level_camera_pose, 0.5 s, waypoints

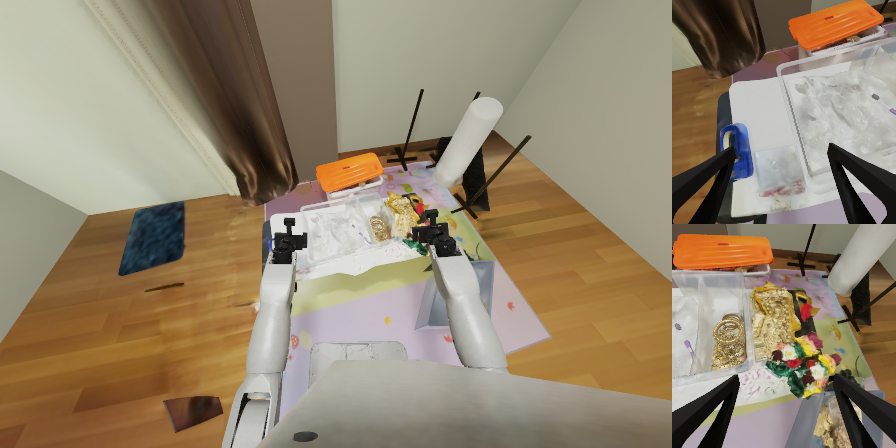R 363 718 443, 11 61 78, 98 -18 0, 89. L -224 731 427, -7 64 77, 99 11 0, 89. Base. Camera 1035, -4 83 55, 100 4 0
R591679361511561578598482500089 L444683357493564577599511500089 B500500500

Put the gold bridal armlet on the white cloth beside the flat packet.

B524503484
